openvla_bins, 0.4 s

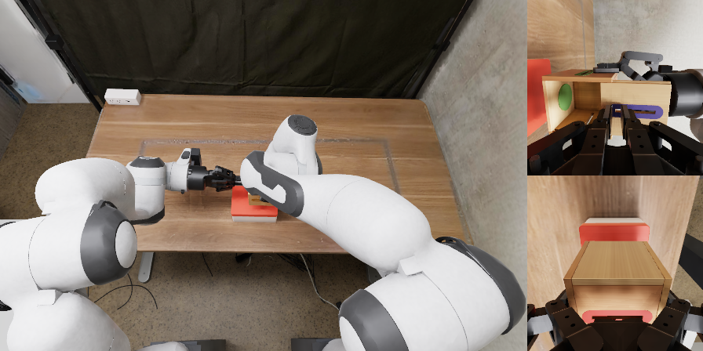R 0 34 960, -26 45 85, -1 88 -47, 81. L -68 17 930, 99 7 8, 10 -47 -88, 12. Camera 1050, 1 -47 -88

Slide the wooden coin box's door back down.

128 128 128 128 128 128 180 133 138 146 128 128 128 36
